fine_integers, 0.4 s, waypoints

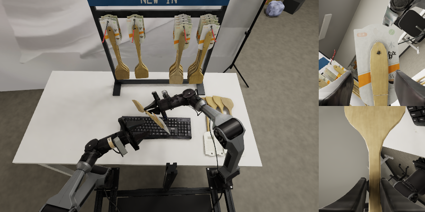R 287 82 243, -14 92 -36, -53 -38 -76, 15. L 141 83 354, 33 -92 21, -49 -36 -79, 50. Camera -146 24 1016, 51 0 -86, 0 -100 0
28663,8182,24312,-19220,4562,5073,1531,14120,8251,35398,8525,-16346,22708,4982

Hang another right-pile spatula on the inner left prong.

28574,8389,24959,-19034,4430,5094,0,14306,8295,35411,8633,-16194,22734,5030
